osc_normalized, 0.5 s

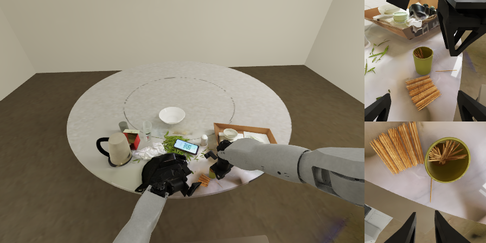R 680 -133 83, 3 2 -100, 62 -78 0, 21. L 662 -5 95, 53 -79 -31, -83 -55 0, 76. Base. Camera 154 60 877, 77 -1 -64, -1 -100 0

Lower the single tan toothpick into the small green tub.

[0.065, -0.055, -0.189, -0.008, -0.015, -0.021, 0.15, 0.000, 0.000, 0.000, 0.000, 0.000, 0.000, -0.68, 0.000, 0.000, 0.000]
